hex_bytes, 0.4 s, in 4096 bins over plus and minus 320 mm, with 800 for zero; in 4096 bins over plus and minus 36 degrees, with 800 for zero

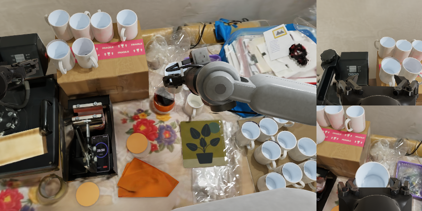R 57 727 450, -26 79 56, 92 3 39, 76. L -397 624 432, -9 64 76, 99 0 12, 89. Camera 1087, 0 91 42, 100 0 0

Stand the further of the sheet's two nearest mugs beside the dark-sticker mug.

A2A61F9E68A683B733555800800800800800800001
